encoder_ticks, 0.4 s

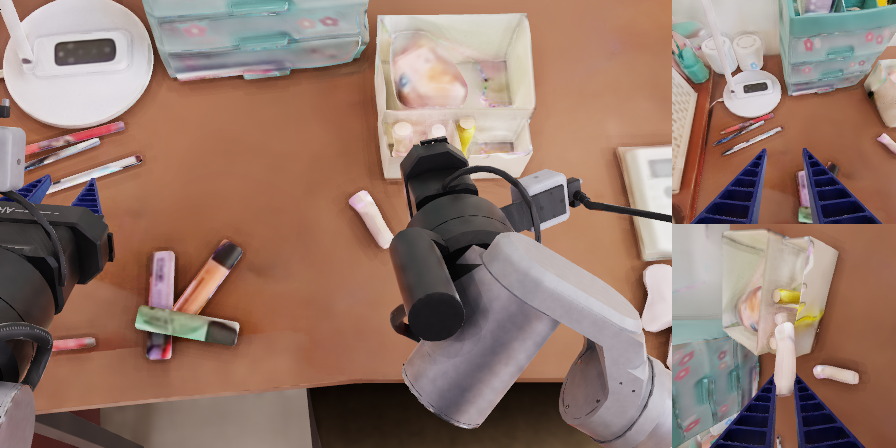R joints -29 -25 41 -115 5 83 48, 454 -101 126, 71 -7 -70, -70 -12 -70, 17. L joints -8 16 2 -138 17 82 85, 438 207 224, 80 -15 -58, -19 -98 0, 37. Camera 141 16 873, 34 -4 -94, -11 -99 0
1712,1763,2513,735,2108,2995,2595,17,1961,2235,2076,478,2240,2976,3018,37

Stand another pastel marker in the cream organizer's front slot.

1771,1924,2334,775,2157,2972,2861,3,1961,2235,2076,478,2240,2976,3018,36
